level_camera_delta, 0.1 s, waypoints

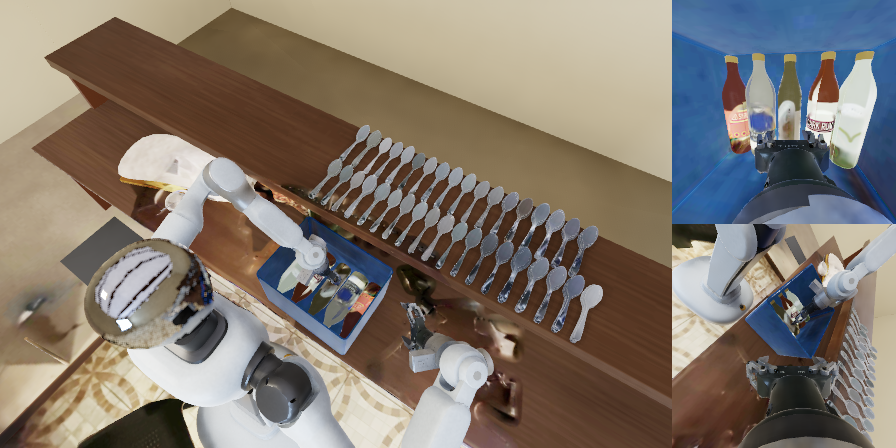R 198 1043 289, -29 76 58, -7 -62 78, 101. L -13 1286 510, 23 97 7, -81 15 57, 66. Camera 1373, 0 86 51, 100 0 0

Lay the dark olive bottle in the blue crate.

R500500500501500500501 L491472498499501501499
